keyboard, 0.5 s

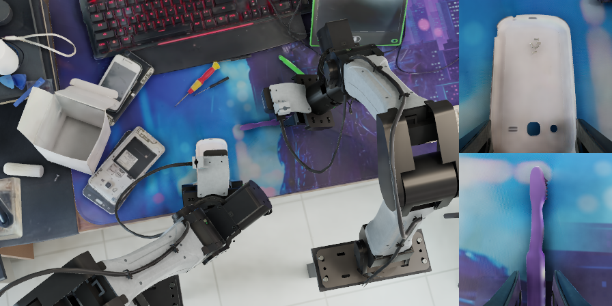R 106 1099 314, -55 82 -14, -23 1 97, 24. L -30 1101 182, -3 82 57, 100 -2 7, 61. Camera 1121, 0 98 22, 100 0 0

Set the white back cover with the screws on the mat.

R> f1 z32 L> a1 r5 s1 z37
